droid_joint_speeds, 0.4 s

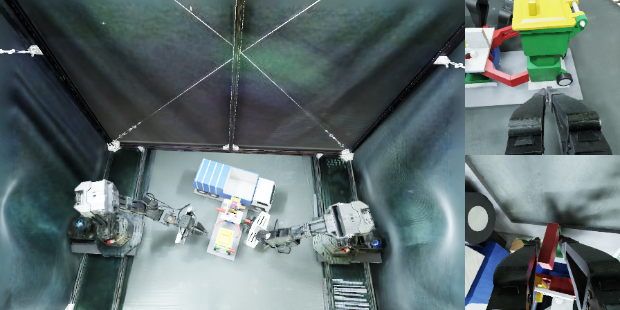R joints 6 11 39 -60 35 -100, 63 -82 34, 46 34 -82, -85 44 -29, 19. L joints 14 6 64 37 -48 -13, -2 92 73, -24 -87 -43, -96 27 0, 0. Camera -218 11 1257, 44 -2 -90, 3 -100 3

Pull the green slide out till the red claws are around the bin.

[0.11, 0.04, -0.07, 0.06, 0.07, 0.02, 0.83, 0.00, 0.00, 0.00, 0.00, 0.00, 0.00, 1.00]
